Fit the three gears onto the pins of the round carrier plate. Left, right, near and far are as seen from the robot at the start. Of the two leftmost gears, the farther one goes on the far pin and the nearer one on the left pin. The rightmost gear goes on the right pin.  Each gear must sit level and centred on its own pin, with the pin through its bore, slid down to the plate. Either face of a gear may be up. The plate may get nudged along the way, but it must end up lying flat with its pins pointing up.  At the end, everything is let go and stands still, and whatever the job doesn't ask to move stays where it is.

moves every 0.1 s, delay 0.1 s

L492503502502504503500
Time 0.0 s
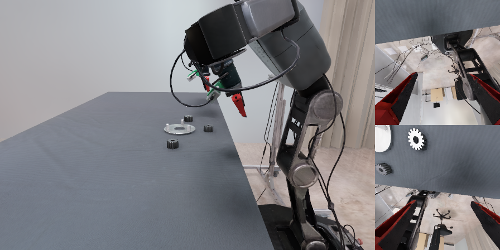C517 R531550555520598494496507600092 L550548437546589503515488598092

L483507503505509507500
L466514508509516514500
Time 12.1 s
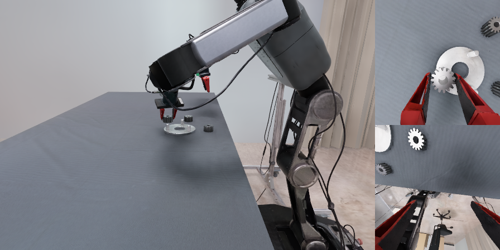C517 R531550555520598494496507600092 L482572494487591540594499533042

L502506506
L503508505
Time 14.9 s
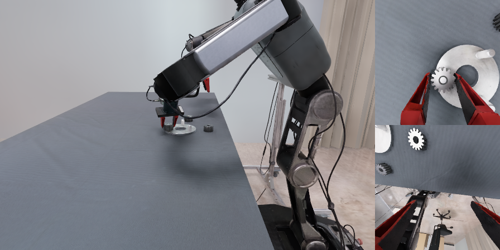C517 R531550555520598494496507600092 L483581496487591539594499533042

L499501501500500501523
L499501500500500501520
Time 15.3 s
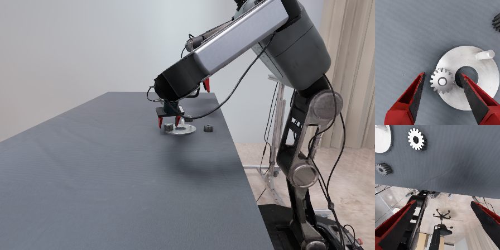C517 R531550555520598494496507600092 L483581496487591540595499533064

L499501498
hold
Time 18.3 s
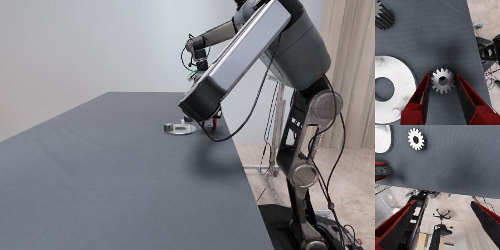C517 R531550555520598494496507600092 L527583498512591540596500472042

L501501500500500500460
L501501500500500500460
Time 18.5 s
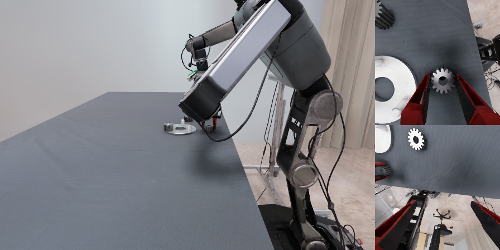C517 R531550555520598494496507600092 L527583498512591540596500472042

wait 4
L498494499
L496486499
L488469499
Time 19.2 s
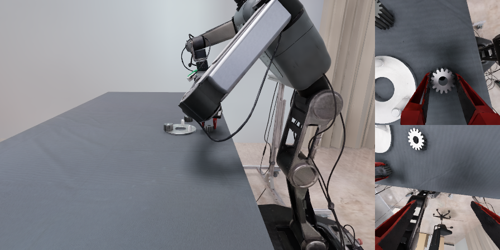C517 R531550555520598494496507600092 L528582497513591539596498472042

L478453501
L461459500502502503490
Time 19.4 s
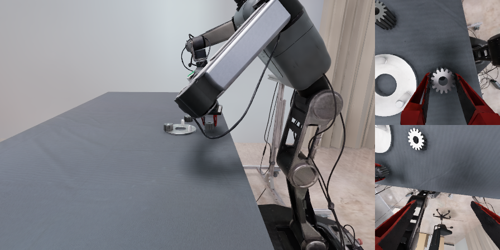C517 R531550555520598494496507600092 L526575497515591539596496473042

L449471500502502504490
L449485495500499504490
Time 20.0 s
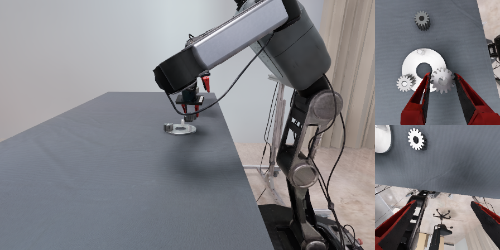C517 R531550555520598494496507600092 L508569495513591540596499472042

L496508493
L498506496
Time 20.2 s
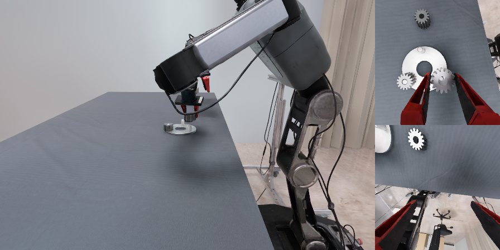C517 R531550555520598494496507600092 L508570493513591540596499471042

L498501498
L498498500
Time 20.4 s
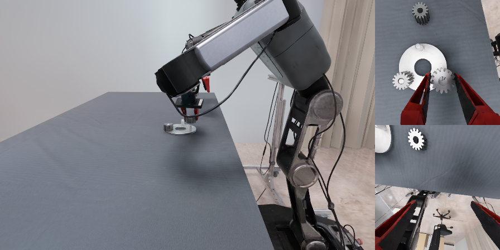C517 R531550555520598494496507600092 L508572493513591539596498472042

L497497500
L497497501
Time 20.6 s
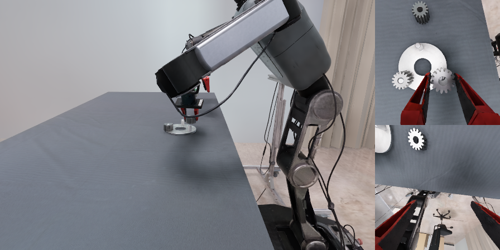C517 R531550555520598494496507600092 L508572493513591540596498472042

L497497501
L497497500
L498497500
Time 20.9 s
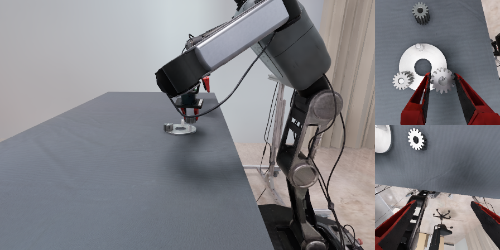C517 R531550555520598494496507600092 L507572493513591540596499472042

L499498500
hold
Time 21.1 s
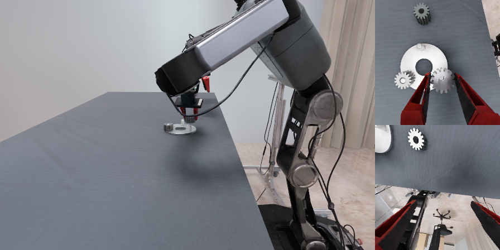C517 R531550555520598494496507600092 L507571493512591540596499472042

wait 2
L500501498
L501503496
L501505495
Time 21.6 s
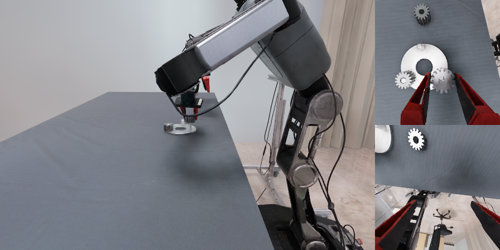C517 R531550555520598494496507600092 L507571492512591540596500472042

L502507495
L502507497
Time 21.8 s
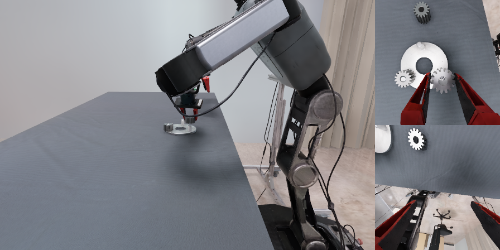C517 R531550555520598494496507600092 L507572492512591540596500472042

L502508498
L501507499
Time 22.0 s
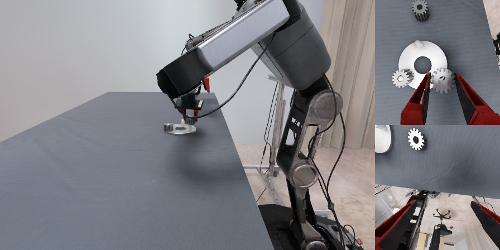C517 R531550555520598494496507600092 L507573491512591540596500472042

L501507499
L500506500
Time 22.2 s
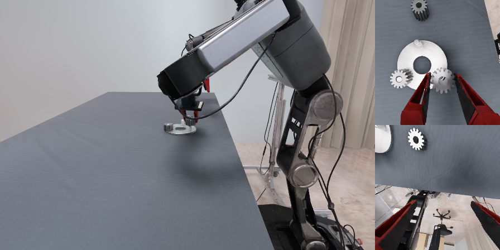C517 R531550555520598494496507600092 L507574491512591540596500472042

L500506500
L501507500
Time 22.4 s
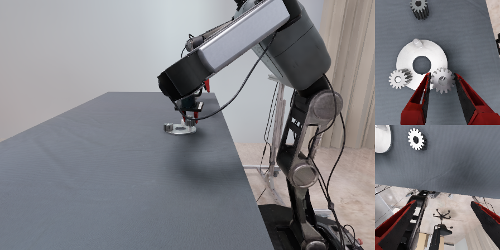C517 R531550555520598494496507600092 L507575491512591540596500472042

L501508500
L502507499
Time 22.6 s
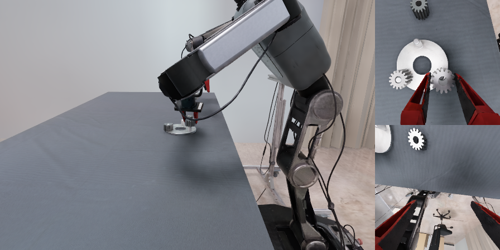C517 R531550555520598494496507600092 L507575491511591541596501471042

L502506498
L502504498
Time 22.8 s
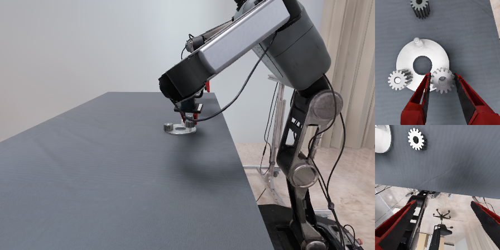C517 R531550555520598494496507600092 L507576491511591541596501472042

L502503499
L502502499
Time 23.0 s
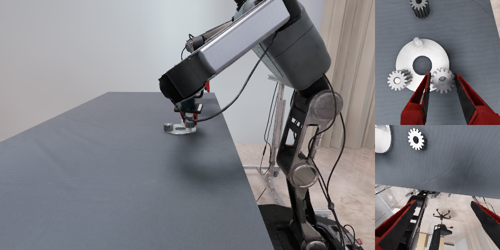C517 R531550555520598494496507600092 L507576491511591540596500472042

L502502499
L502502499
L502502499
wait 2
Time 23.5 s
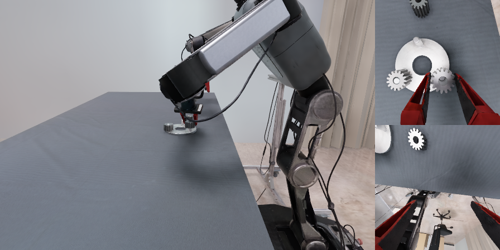C517 R531550555520598494496507600092 L507577491512591540596500472042

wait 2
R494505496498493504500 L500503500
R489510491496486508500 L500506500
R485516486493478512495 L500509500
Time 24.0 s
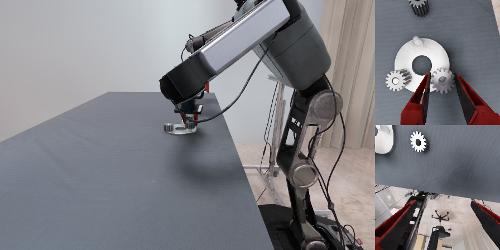C517 R528552554515599493487509599092 L507578491512591540596500472042

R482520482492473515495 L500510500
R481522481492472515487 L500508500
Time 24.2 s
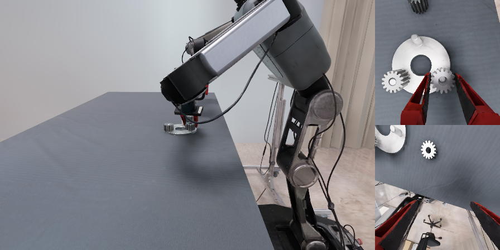C517 R523555551505599489466512593088 L507580491512591540596499472042

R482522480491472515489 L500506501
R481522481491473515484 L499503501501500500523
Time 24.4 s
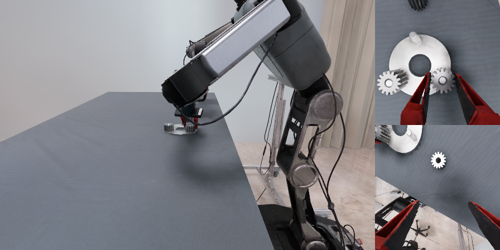C517 R519559546496598483445512582078 L507581491512591540596499472042

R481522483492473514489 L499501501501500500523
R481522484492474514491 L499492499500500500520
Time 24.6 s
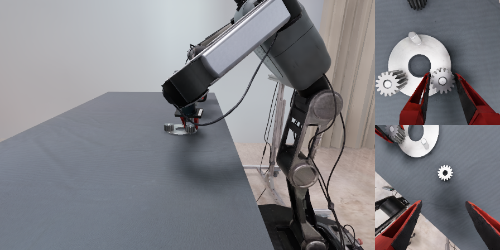C517 R515563542490596475427510568068 L508581491513591540596499472060

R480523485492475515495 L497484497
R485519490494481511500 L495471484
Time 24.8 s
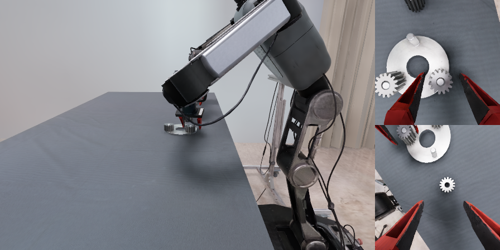C517 R510567538484593466414504551065 L509579491514590540596498471064

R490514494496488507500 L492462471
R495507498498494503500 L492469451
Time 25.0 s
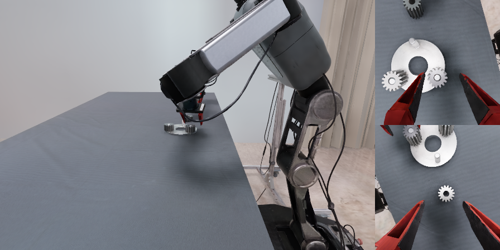C517 R508569536483591461409501542064 L510572487516590540595497469064

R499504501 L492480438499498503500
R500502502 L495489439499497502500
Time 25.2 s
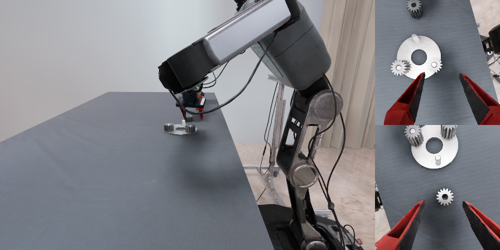C517 R508570536482590461409500541064 L510567477515590541595498468064

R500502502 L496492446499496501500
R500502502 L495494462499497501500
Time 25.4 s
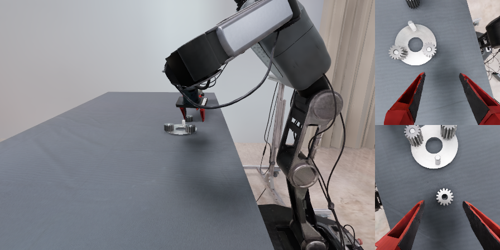C517 R508570536482590461409500541064 L510566467515590541595498470064

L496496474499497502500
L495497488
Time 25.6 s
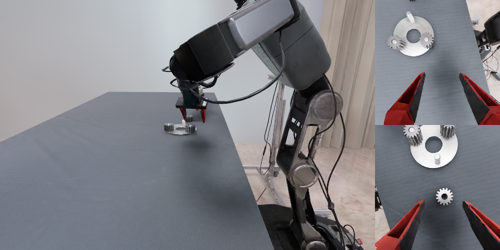C517 R508570536482590461409500541064 L510565462514591540596498471064

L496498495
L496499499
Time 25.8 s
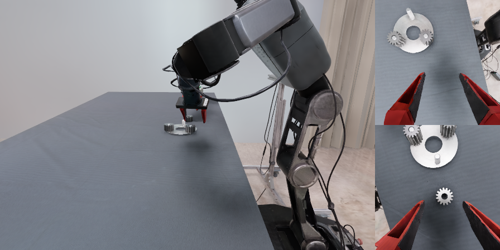C517 R508570537482590461409500542064 L510565461514591540596498472064

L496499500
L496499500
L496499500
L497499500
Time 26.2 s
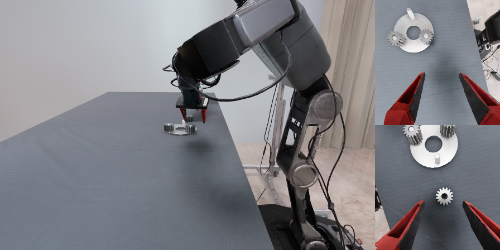C517 R508570537483590461409500542064 L510565461513591540596499472064

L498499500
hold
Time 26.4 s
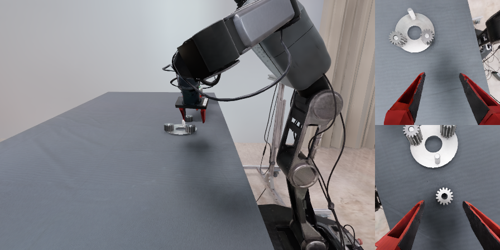C517 R508570537483590461409500542064 L510565461512591540596499472064

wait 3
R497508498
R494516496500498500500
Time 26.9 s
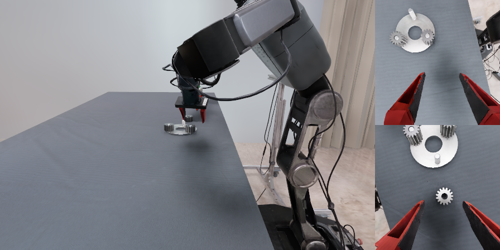C517 R508571537483590461409501542064 L509565461512591540596499472064

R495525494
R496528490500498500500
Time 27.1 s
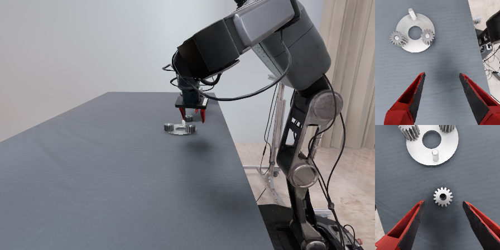C517 R506576537483591461409500541064 L509564461512591540596500472064

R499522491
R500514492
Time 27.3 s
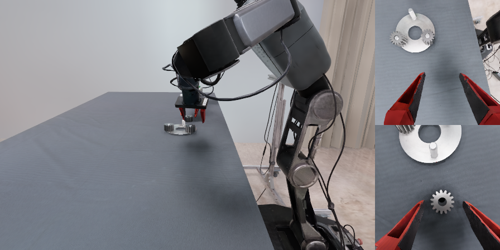C517 R506581535484591462408501540064 L509564461512591540596500472064

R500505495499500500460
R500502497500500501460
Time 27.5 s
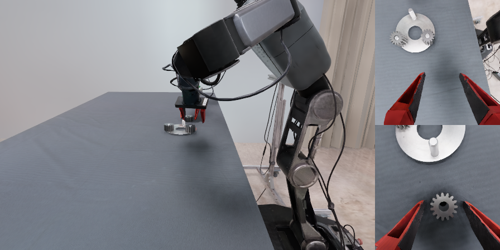C517 R506582535484591461408501540051 L509564461512591540596500472064

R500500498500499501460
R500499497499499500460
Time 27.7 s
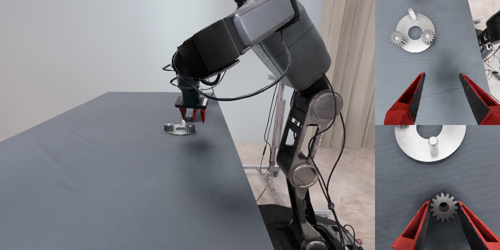C517 R506582535484591461408500540042 L509564461512591540596500472064

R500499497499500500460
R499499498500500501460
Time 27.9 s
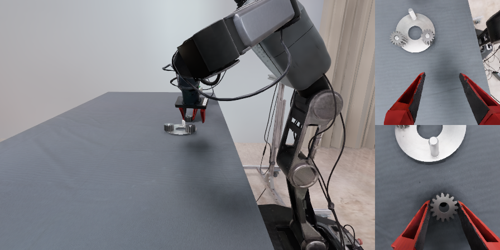C517 R506582535484591461408500539042 L509564461512591540596500472064

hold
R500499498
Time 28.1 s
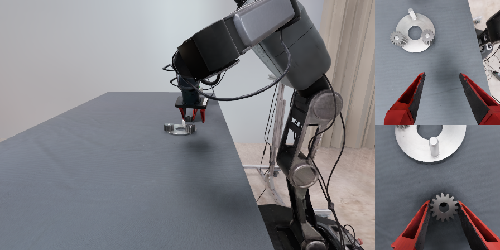C517 R505582534483591461408500539042 L509564461512591540596500472064

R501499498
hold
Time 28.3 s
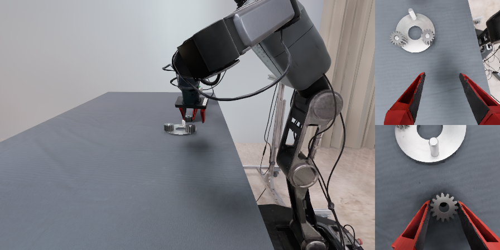C517 R505582534483591461408500539042 L509564461512591540596500472064

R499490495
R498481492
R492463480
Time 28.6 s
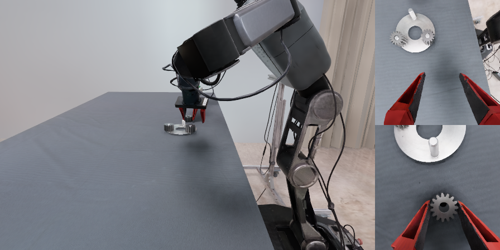C517 R506581534484592463408500540042 L509564461512591540596500472064

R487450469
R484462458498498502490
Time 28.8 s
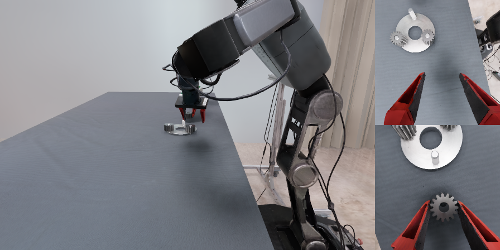C517 R504573530485592463409501541042 L509564461512591540596500472064

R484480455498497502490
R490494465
